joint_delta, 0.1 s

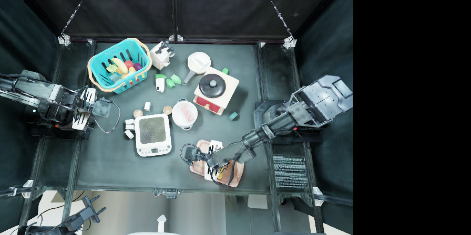R joints 30 11 25 0 52 43, -189 -166 24, 1 -1 -100, -98 21 -1, 38. L joints -10 -42 50 0 66 -2, -32 282 151, -4 -25 -97, 99 -16 0, 63. Camera -234 -28 876, 27 2 -96, 2 -100 -1

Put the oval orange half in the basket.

R486463472494560489462
